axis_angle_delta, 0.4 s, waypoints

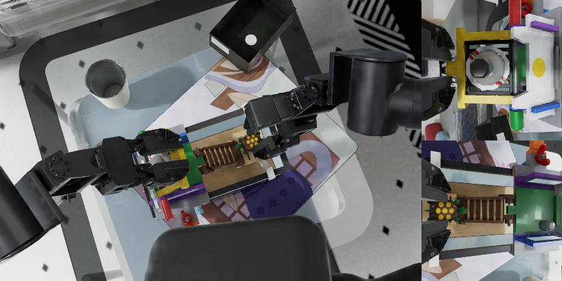R 315 -143 132, -1 47 -88, 100 1 0, 25. L 311 12 258, -1 -79 -61, 100 -1 -1, 22. Camera 130 16 1174, 20 -7 -98, -33 -94 0

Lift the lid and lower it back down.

right rotation: -0.26 -0.95 0.17 0.1; gripper: 0.0
left position: 0.1 1.0 0.4; rotation: -1.00 0.02 0.06 5.9; gripper: 0.0
